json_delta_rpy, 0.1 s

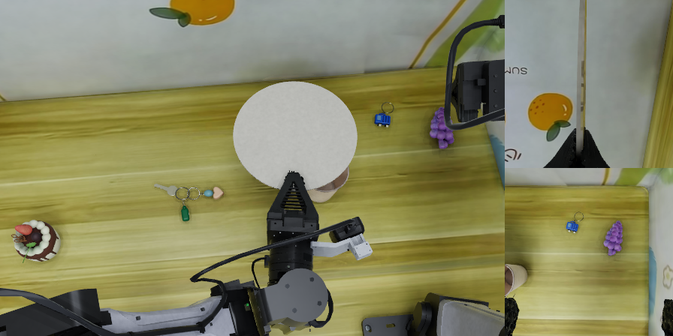R 277 -274 301, 48 0 -88, -1 -100 -1, 94. L 215 -25 195, 99 -15 -4, -5 -3 -100, 3. Camera -10 52 834, 36 -3 -93, -8 -100 0

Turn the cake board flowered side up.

{"left": {"position": {"x": 4.2, "y": 9.9, "z": 8.4}, "rotation": {"roll": 0.0, "pitch": 0.1, "yaw": 0.6}, "grip": 0.00}}
